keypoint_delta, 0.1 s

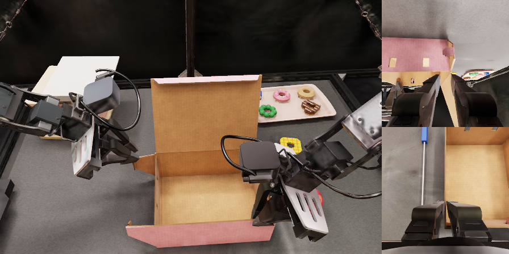R 109 459 265, -49 87 -4, -7 1 100, 3. L -106 428 385, 74 64 20, -21 -6 98, 15. Camera 530, 0 69 73, 100 0 0

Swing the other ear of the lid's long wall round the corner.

R500500500500500504500500496 L488512527504491508509489500
